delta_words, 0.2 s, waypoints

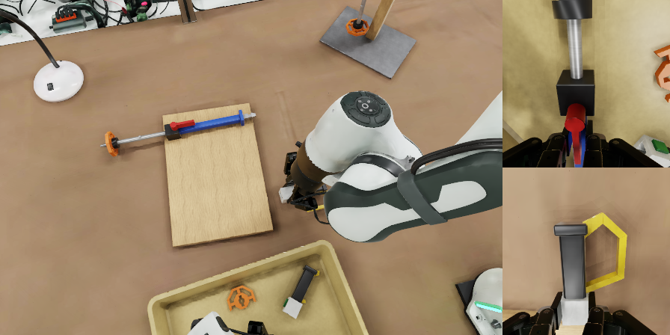R 91 734 217, -19 98 -6, 25 -1 -97, 31. L 29 750 -122, 34 94 -3, 9 0 100, 19. Camera 778, 0 93 36, 100 0 0

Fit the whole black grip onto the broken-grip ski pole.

R left 3 up 3 away 13 close 31 L up 1 tipaway 0 open 26
